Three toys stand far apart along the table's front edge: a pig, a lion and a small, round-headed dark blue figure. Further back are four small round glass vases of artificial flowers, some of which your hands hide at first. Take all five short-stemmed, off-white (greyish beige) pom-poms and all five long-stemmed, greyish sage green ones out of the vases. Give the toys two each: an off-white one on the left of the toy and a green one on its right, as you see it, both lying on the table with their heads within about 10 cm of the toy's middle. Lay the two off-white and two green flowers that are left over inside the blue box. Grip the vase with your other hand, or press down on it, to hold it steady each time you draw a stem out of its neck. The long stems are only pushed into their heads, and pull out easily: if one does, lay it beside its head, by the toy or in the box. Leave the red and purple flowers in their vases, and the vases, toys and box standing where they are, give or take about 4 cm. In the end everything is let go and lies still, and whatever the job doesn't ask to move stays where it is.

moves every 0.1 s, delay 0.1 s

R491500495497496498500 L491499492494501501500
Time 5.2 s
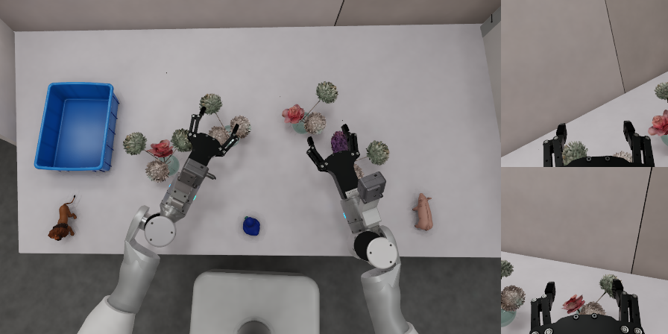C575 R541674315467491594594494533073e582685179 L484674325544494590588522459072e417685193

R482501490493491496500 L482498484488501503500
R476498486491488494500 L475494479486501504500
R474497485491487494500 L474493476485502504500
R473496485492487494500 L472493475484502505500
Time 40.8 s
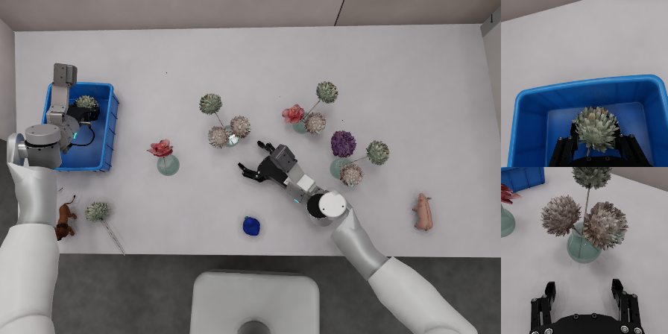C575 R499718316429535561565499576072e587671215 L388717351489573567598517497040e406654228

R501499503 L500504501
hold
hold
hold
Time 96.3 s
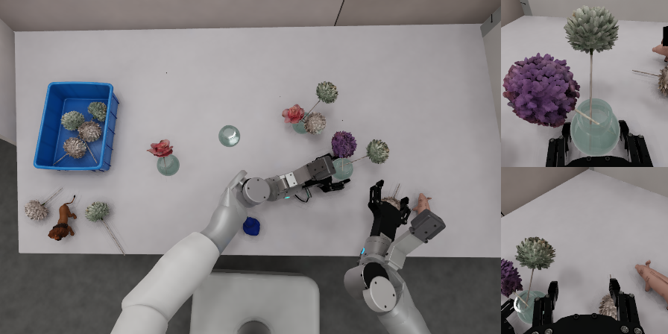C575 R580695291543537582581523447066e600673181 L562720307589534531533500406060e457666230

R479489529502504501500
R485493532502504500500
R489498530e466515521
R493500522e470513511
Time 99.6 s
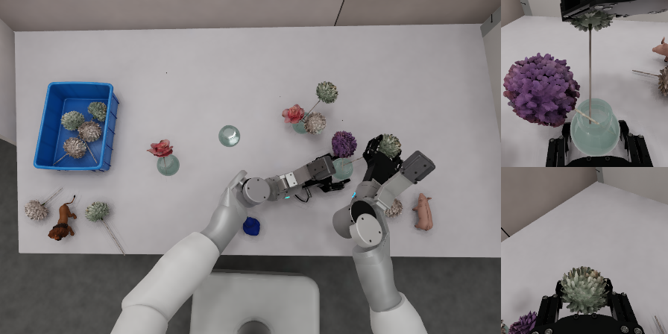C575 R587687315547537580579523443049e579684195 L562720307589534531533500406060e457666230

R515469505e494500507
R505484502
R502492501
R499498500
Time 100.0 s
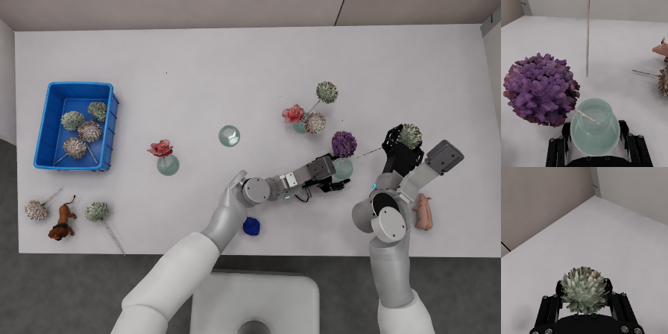C575 R589681316548536580579523443048e579683197 L562720307589534531533500406060e457666230

hold
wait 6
R509500492499499501490 L500500500500500500514
R517501484498499502490 L499500500500500500514
R524505477496498503490 L499500499500500500511
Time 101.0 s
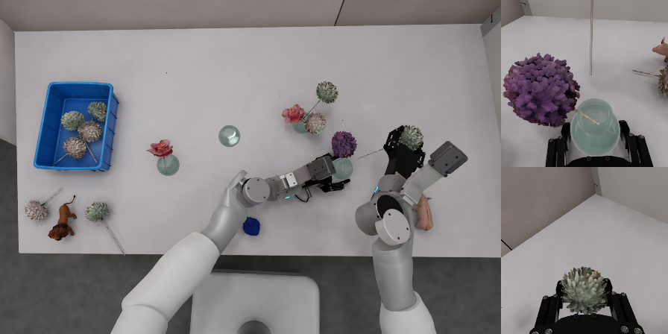C575 R593681312545539580579525444048e582683192 L562720307589534531533500406070e456666230

R524508475494495504490
R527510473492495504490 L492500497
R527511473492495505490e511498474 L483499495500499500500
R527511474492495505490e509498476 L475498495500496501500
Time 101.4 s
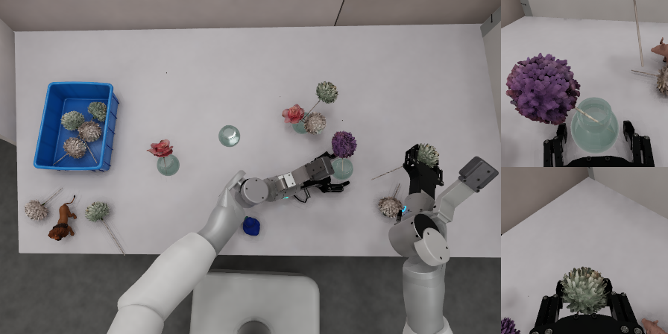C575 R600685303535550579582525448048e587682184 L558720306588534532534500406072e451667229

R527513473491495505490 L474497493499494501500
R527513474491494506490 L474495496499493500500
R527513474491494506490 L474495499499492500500
R527514474491495505490 L474496505500491500500
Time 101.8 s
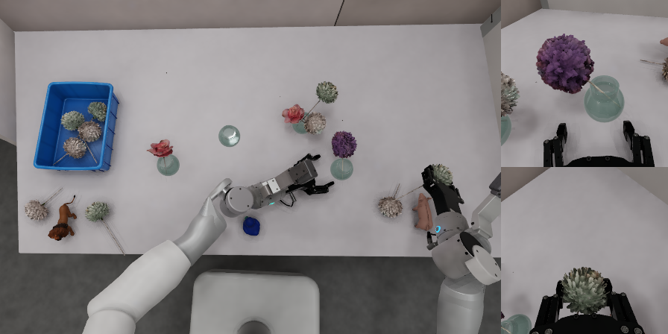C575 R609690292522562575584527453048e592680175 L547719306584536541544500410072e437671226

R527517474491495505490 L475497508500491500500
R527519475491495505490e532475477 L476498512499490501500
R527520475491495505490e537469477 L477498515499490501500
R527523476491495504490 L479498517499490500500
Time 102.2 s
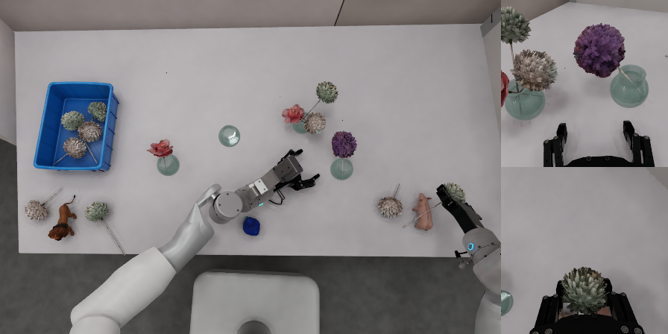C575 R619698281508573568586530458048e602672167 L536718313576537554558500418072e430673223

R525525477491495504490 L478499519499490500500
R521527482493497503490e521474486 L480499518499491501500
R517526487496499502490e521473487 L482499516499493501500
R512524488496498500490 L488499512500495500500
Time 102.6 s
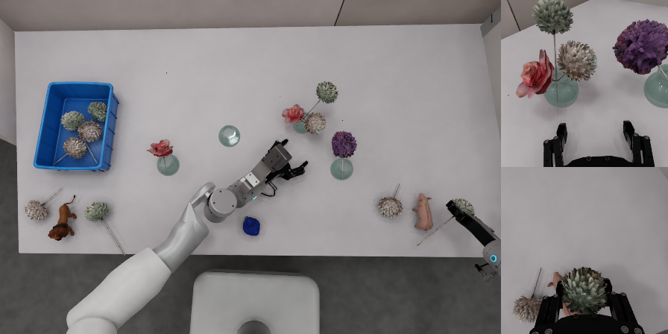C575 R625706276501577564586532460048e608665162 L530718319569539561566500425072e429673222

R507521493497499500490 L489500511500497500500
R504518498 L491500510500498500500
R502516499e508489499 L492498509
R502512499e509487499 L494498507500499500500
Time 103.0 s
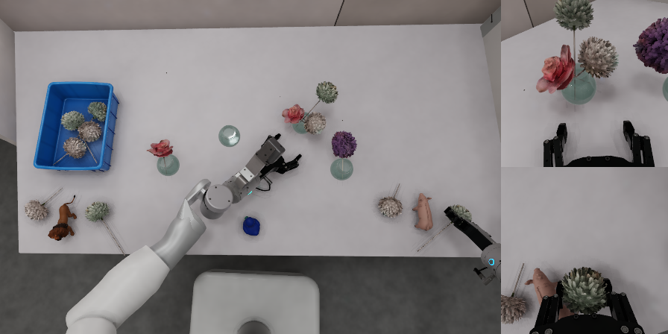C575 R627713275500578563586532460048e611661161 L526719323567539563569500427072e429673223

R502512497 L495498506
R502511498 L496498506500499500500
R502508499 L497498505
R501507500 L497498504
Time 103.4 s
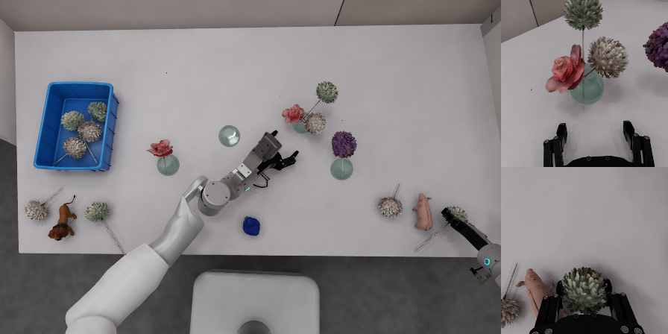C575 R627716274500579562586531460047e612659161 L524719325566539564569500428072e429672224

R501508501 L497499505
R501507500 L498499505
R501504500 L499498503
R500502500 L500498501
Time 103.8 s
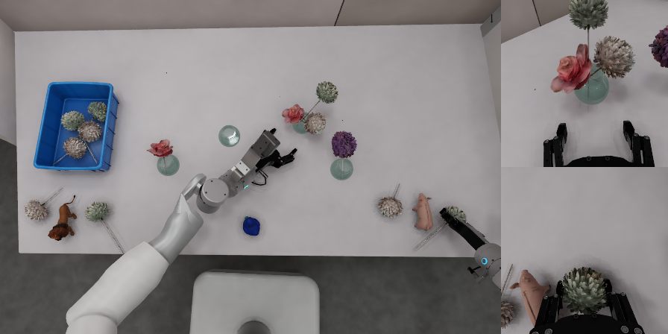C575 R628718274500579562586531460047e612659161 L524719326566539564569500428072e430672224

hold
hold
L500498500
hold
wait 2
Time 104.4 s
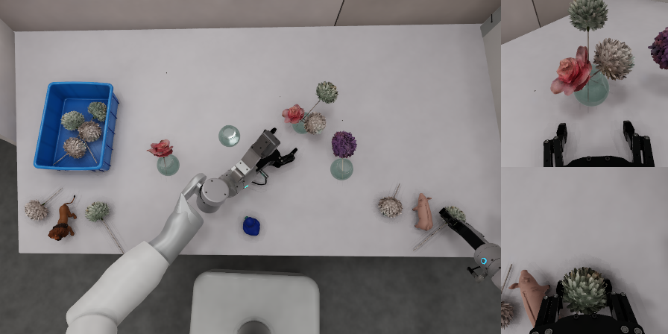C575 R627719274500579562586531460047e612659161 L524719326566539564569500428072e430672224

hold
hold
R500500500500500500520 L501500501
R500500500500500500520 L502500502
R501500500500500500516 L503500503
